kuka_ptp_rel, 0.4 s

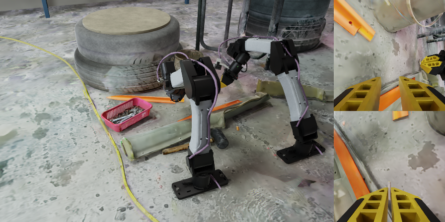R joints 1 132 117 -73 -37 -53, 455 -118 103, 2 60 -80, 83 -46 -32, 3. L joints -4 97 59 -5 35 -37, 426 103 131, 55 -62 -56, 3 -66 75, 24. Camera -586 593 788, 77 -31 -56, -37 -93 0

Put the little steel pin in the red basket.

R: PTP_REL {A1 8.91, A2 -2.42, A3 -11.63, A4 18.64, A5 -8.83, A6 -1.38}
R: GRIP(0.0)
L: GRIP(23.5)
